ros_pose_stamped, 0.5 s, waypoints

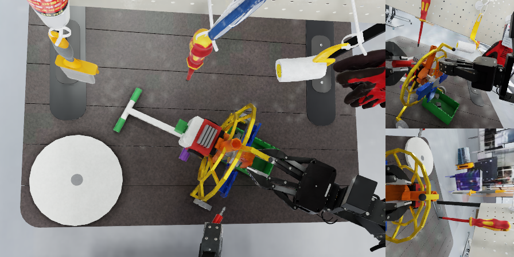R 463 -31 202, 42 84 -34, 90 -44 0, 25. L 353 58 229, 90 -23 -37, -43 -32 -84, 11. Camera 446 212 856, 12 -19 -98, -1 -98 19
right_pose: {position: {x: 0.4631, y: -0.0308, z: 0.2016}, orientation: {x: -0.695, y: -0.432, z: -0.489, w: 0.302}}
right_gripper: {position: 0.0254}
left_pose: {position: {x: 0.3526, y: 0.0583, z: 0.2290}, orientation: {x: -0.636, y: 0.529, z: -0.507, w: 0.241}}
left_gripper: {position: 0.0111}

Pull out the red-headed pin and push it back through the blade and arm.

right_pose: {position: {x: 0.4643, y: -0.0309, z: 0.2272}, orientation: {x: -0.696, y: -0.431, z: -0.489, w: 0.301}}
right_gripper: {position: 0.0143}
left_pose: {position: {x: 0.3698, y: 0.0430, z: 0.2069}, orientation: {x: -0.662, y: 0.495, z: -0.513, w: 0.228}}
left_gripper: {position: 0.0000}
